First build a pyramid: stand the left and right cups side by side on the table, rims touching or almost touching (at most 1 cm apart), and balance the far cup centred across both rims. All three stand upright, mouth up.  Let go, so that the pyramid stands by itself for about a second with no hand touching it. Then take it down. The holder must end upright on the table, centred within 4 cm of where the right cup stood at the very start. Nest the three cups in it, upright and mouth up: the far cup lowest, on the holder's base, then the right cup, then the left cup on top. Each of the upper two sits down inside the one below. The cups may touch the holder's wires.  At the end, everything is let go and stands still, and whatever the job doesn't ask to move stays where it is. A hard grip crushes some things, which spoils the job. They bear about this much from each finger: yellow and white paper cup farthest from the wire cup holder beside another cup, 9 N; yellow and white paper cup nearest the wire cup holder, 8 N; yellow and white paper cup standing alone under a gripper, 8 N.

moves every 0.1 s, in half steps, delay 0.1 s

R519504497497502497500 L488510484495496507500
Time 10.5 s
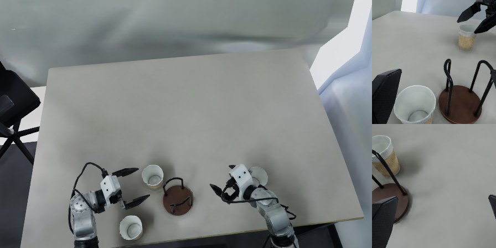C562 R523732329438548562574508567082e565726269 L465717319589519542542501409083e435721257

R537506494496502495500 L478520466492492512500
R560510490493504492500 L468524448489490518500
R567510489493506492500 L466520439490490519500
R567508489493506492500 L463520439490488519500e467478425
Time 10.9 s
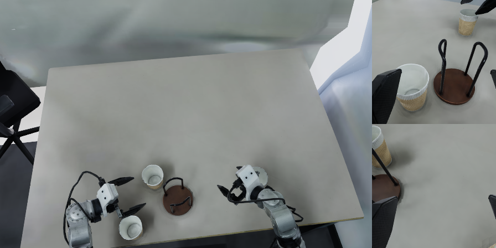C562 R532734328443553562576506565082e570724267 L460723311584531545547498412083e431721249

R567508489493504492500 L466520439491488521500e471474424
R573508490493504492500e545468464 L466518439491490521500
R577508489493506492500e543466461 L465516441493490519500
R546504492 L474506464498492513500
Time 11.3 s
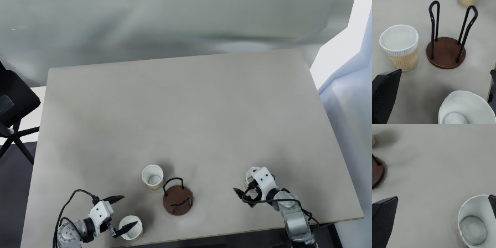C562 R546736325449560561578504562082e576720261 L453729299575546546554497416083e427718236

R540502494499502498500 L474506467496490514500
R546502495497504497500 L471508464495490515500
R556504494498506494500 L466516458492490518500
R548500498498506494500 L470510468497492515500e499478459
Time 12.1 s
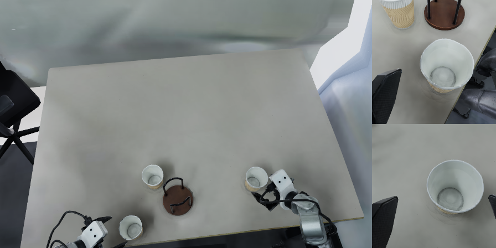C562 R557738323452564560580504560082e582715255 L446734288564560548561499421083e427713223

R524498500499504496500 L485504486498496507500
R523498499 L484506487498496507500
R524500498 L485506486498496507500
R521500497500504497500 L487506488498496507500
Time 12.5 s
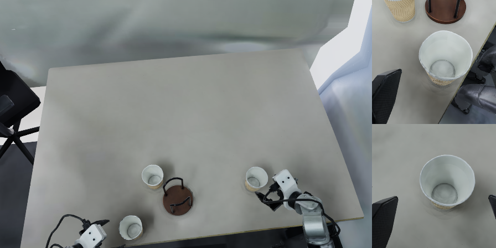C562 R560738323453565559580503560082e582714255 L444735286561562549562500422083e427712221

R518498500 L489502491e500486487
R514496501 L492500497e498486491
R511496501 L496498498
R511496501 L496496501
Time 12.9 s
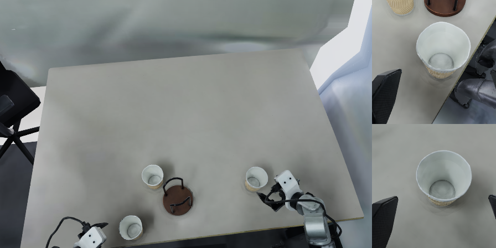C562 R561739323454565560580502560082e582714254 L444735285560564548562501422083e427711220

R510496499 L494498500
R510496499 L494498500
R506496500 L494500500
R503498500
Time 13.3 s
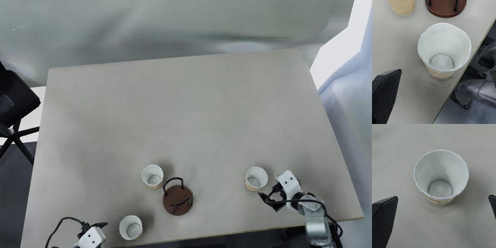C562 R562738323454565561581502559082e583713254 L443735285560564549563501422083e427711219

hold
hold
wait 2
R494514508 L508514506
R489528515 L516528513
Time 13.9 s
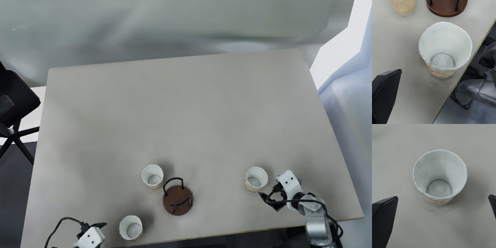C562 R562738323455565561581502558082e582714254 L443735285559564549564501423083e427712220

R477546528 L532546522
R472554538 L542556527
R467546542 L546548529
R469532540 L546536529
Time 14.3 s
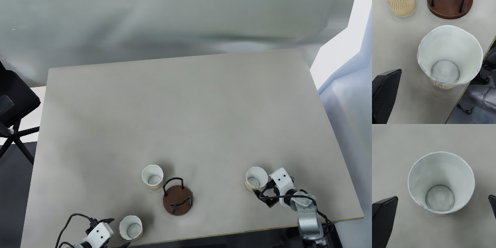C562 R558746329454565561581502558082e579717258 L449742290560563550564501423083e427714223

R475520529 L537522521
R481512521 L527514513
R488506513 L517510504
R488502508 L513506502
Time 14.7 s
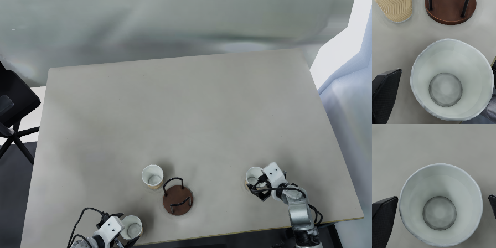C562 R555748333455566561581502558082e577719262 L454745294559564549564501423083e427716226

R491502505500498500487 L508502501499502498487
R493500504500498500487 L507500502502502499487
R491498502500498500492 L506500500502502499492
R491498502 L506500500
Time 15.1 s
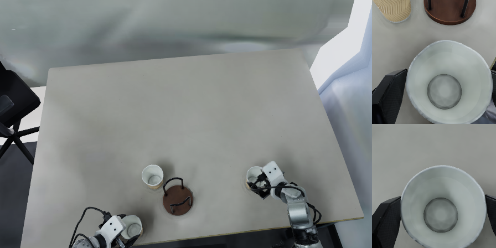C562 R555748333456566561582502558071e576718263 L454745294559564549564500423072e427716227

R491486502 L503488500
R493476501 L503476500
R494462500 L500460500
R496452498 L501450502
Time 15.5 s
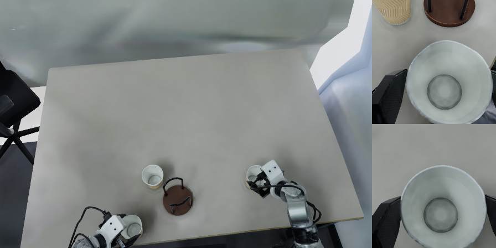C562 R555746334456567561582501558071e576717264 L454742294559564549563501423072e427715227

R494462500 L501462502
R496482498 L503480500
R496494498 L500492500
R497494500 L500496500
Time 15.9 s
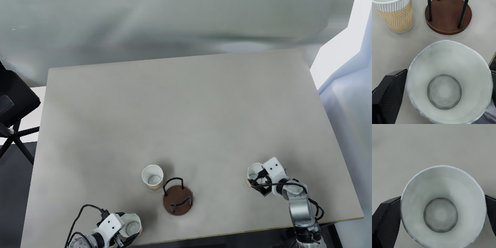C562 R555742334456567560582501558071e577715265 L454738294559563549563501423072e426713228

R497494500
R497494500
R497496500
hold
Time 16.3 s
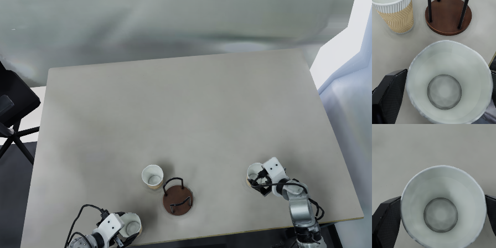C562 R554741334456566560581501558071e577715265 L454738294560563550563501423072e426713228

hold
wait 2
R488500492500492500500
R477500483500486500500
R456504464500474500500
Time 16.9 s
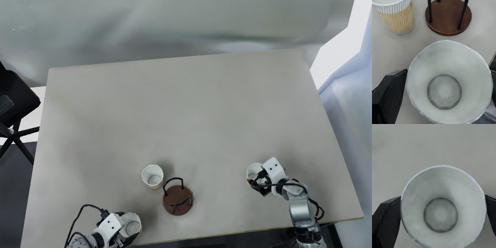C562 R553740333453566559579501561071e577715264 L454738294560563550563501423072e426713228

R440508452500466500500
R432506445500460500500
R429506445500458500500
R450508461498470501500
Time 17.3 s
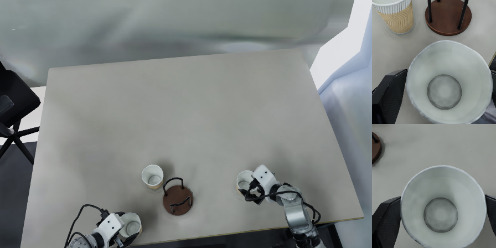C562 R542741325442565548565501576071e578716262 L454738294560563550563501423072e426713228

R451508458498470501500
R445510452497468500500
R455508460499474498500
R452510460499472498500
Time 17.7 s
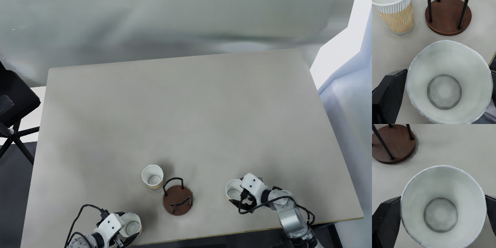C562 R533741318434565537550501587071e578716262 L454738294560563550563501423072e426713228

R446508456498470501500
R453508461498472501500
R457510466498474501500
R461512470498476501500
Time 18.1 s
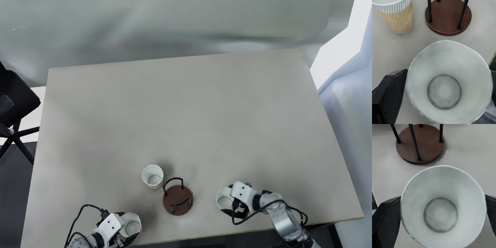C562 R525742312429565527536501593071e577716263 L454738294560563550563501423072e426713228

R466512476500480500500
R476518484499488498500
R479520491499494498500
R482520494
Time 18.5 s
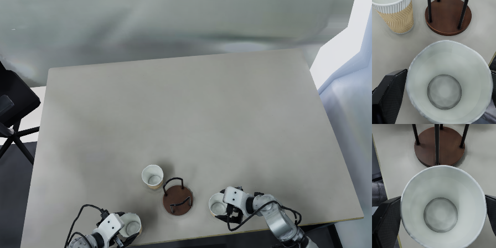C562 R520744309427565519527502596071e576717264 L454738294560563550563501423072e426713228

R486518496
R489518496
R490520498
R492522499
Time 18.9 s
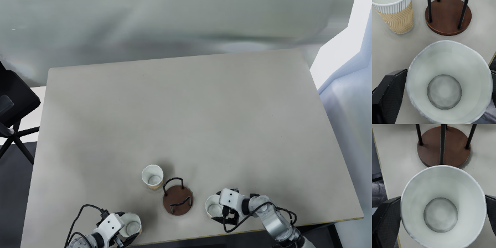C562 R518746309427565519527502596071e575719264 L454738294560563550563501423072e426713228

R492520499
R497516500
R499512498
R500510500
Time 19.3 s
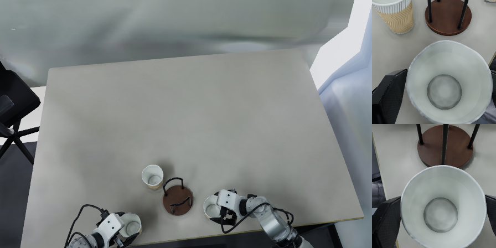C562 R517747308427565519526501597071e574720264 L454738294560563550563501423072e426713228

R500508500
R500508500
R500506500
R502506499
R502504499
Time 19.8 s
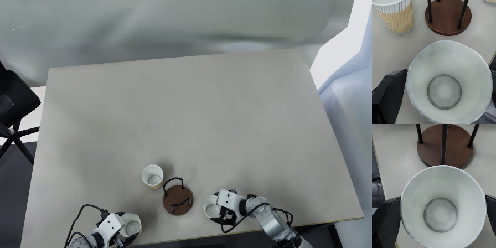C562 R517748308427565519526502596071e574720264 L454738294560563550563501423072e426713228

hold
hold
hold
R500500500500500500511
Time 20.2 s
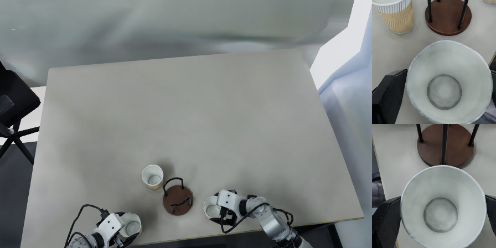C562 R517748308427566519527502596071e574720264 L454738294560563550563501423072e426713228

R500500500500500500511
R503492497500500500507
R506482498
R510470496
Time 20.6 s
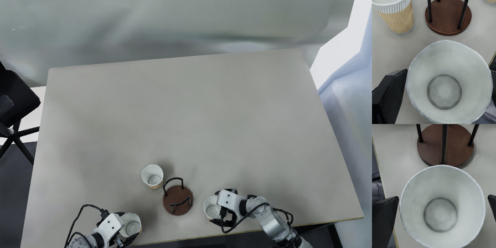C562 R518748309428566520527501596081e575720264 L454738294560563550563501423072e426713228

R513464497
R505466496501504502500
R497470497500510503500
R477474498501524502500
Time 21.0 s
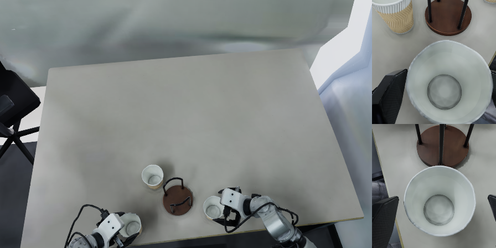C562 R519743308428566521530502595081e574719265 L454738294560563550563501423072e426713228

R466476500500536500500
R462480499499540498500
R470488499497540497500
R487496498498530494500
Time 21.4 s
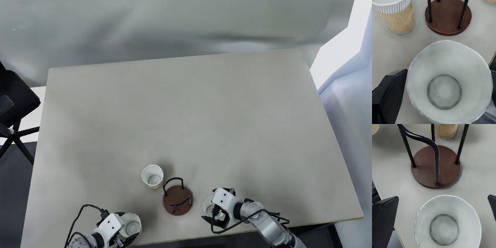C562 R512739310434564540552500586081e567723270 L454738294560563550563501423072e426713228

R485498489495522497460
R479494491494518500460
R475494490496514501464
R478496490496512501483e513476509
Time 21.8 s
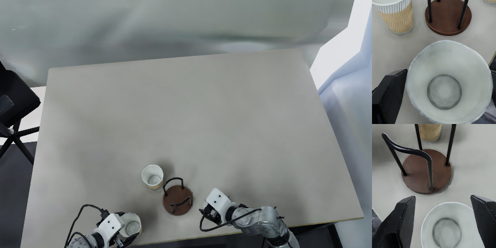C562 R510738310441565548563500578038e564723273 L454738294560563550563501423072e426713228

R482496492496510501494e519472507
R482496494497510500500
R474496491497510503500
R481496493498510501500
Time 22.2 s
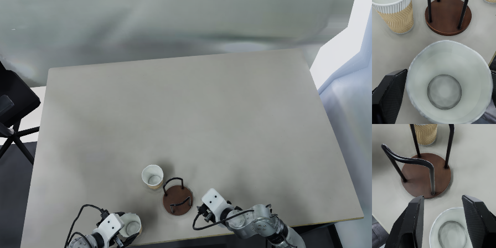C562 R508737310446565553569500572033e566719275 L454738294560563550563501423072e426713228

R488498492
R495500494
R491500492
R496498495
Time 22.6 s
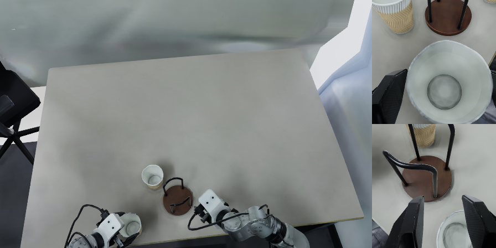C562 R507737309447566554572500570033e567717275 L454738294560563550563501423072e426713228

R496496495
R497498497
Re496506501
Re494510500
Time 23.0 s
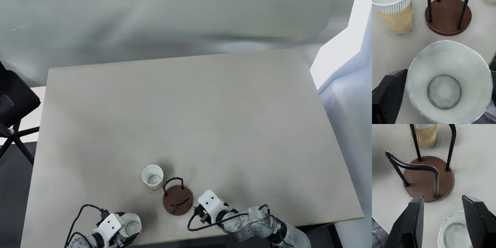C562 R506737309446565553571501570033e567716276 L454738294560563550563501423072e426713228

hold
R504500502
R504500502
hold
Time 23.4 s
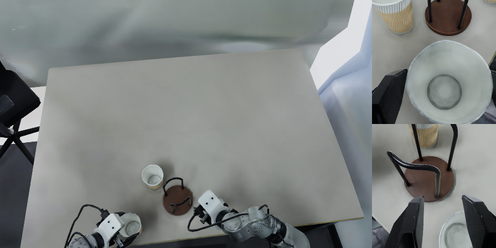C562 R507737309447566554571500570033e566717276 L454738294560563550563501423072e426713228

R496500498e493510501
Re492510499
hold
R505500503
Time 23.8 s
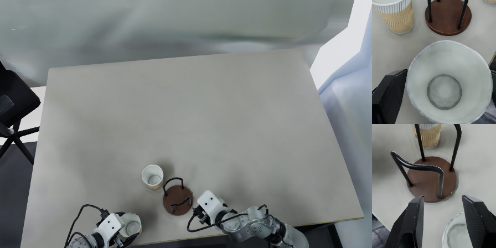C562 R506737308446565553571500571033e566717276 L454738294560563550563501423072e426713228

hold
hold
R496500498
hold
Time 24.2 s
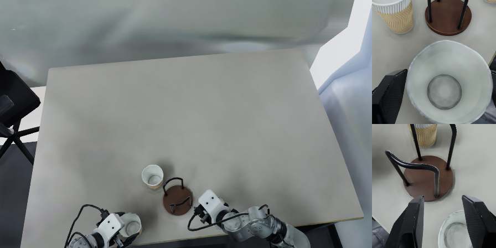C562 R506737309447566554571500570033e566717276 L454738294560563550563501423072e426713228

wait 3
R491512508
R483526514
R475546527
R473562534
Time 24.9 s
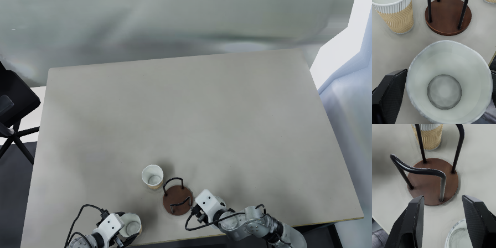C562 R502740310445565552570502571033e564719276 L454738294560563550563501423072e426713228

R473558536
R478548535
R484534527
R489522520
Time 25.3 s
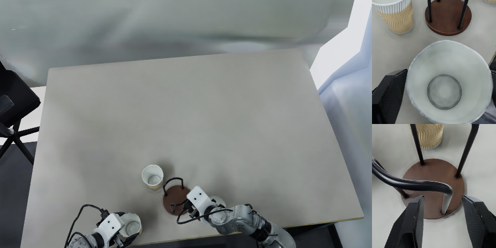C562 R497749315446566552571502571033e559723276 L454738294560563550563501423072e426713228

R493512514
R497506508
R498502504503498500467
R500498503501498502467
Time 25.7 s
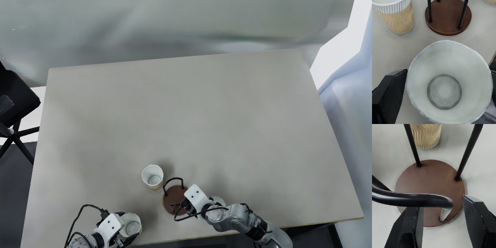C562 R497751316446566552571501571019e558723277 L454738294560563550563501423072e426713228

R500498503503500500481
R500498500500500500495
R500498500502500499495
R500498500500500500495
R503486500
R503474497
